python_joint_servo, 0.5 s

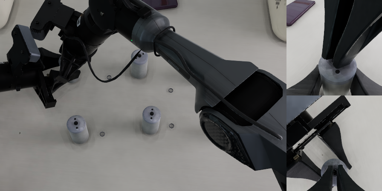R joints 40 139 -123 19 53 -38, 409 123 84, 17 46 -87, 94 -33 1, 8. L joints 1 129 -56 76 -60 -22, 409 127 38, 40 -83 -39, -90 -43 -1, 35. Camera -2 -6 701, 46 -3 -89, -1 -100 3
right.servo_j([0.706, 2.431, -2.140, 0.325, 0.929, -0.670])
right.gripper.move(0.008)
left.servo_j([0.022, 2.254, -0.974, 1.325, -1.044, -0.377])
left.gripper.move(0.035)

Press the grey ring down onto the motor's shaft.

right.servo_j([0.703, 2.427, -2.094, 0.339, 0.887, -0.693])
left.gripper.move(0.026)
